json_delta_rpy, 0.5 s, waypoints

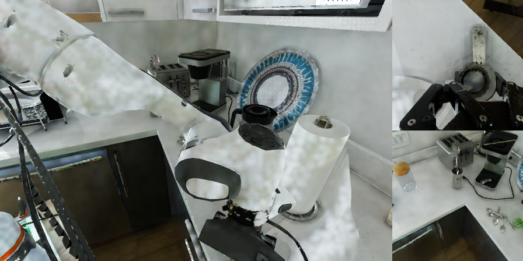R 398 -467 24, 1 0 -100, -20 98 0, 55. Camera 147 -557 527, 63 57 -53, 66 -75 -1

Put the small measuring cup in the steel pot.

{"arm": {"position": {"x": 1.5, "y": 1.3, "z": 38.0}, "rotation": {"roll": 0.0, "pitch": 0.1, "yaw": 0.7}, "grip": 0.17}}
